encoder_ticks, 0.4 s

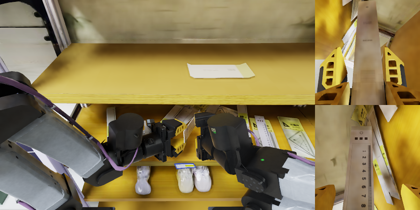R joints 43 35 6 1 26 104, 227 -117 97, 88 22 -42, -41 -9 -91, 67. L joints -54 80 10 61 6 -110, 191 -62 121, 50 -85 -18, 39 4 92, 34. Camera -155 6 526, 76 1 -65, 0 -100 -1
2535,2441,2116,2055,2347,3228,67,1433,2962,2156,2737,2111,795,34

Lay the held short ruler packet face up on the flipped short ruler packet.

2538,2440,2123,2058,2370,3243,67,1433,2962,2156,2737,2111,796,27
